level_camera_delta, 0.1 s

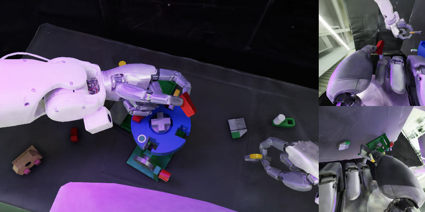R 256 667 146, -62 77 18, -16 9 -98, 6, tips -39 -86 193, -36 -98 193, -21 -75 99, -2 -79 92, 15 -87 82. L 44 467 217, 85 -2 -52, 42 62 66, 20, tips -44 82 195, -43 112 197, -20 75 102, 0 77 96, 19 83 84. Camera 796, 0 92 40, 100 0 0

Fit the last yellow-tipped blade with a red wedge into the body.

R489495499501503509494t500500500i500500500l500500500 L501504500507501505480t500500500i500500500m500500500r500500500
